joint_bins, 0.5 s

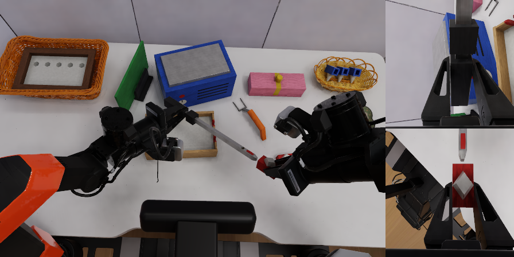R joints 35 84 -91 69 19 -1, 179 -147 218, 17 51 -84, 67 -69 -28, 20. L joints -40 99 -36 -51 -8 75, 331 35 144, 65 -71 -26, -40 -3 -91, 22. Camera 18 8 744, 41 0 -91, 4 -100 2

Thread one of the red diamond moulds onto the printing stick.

128 128 128 128 128 128 0 124 127 129 128 132 127 0
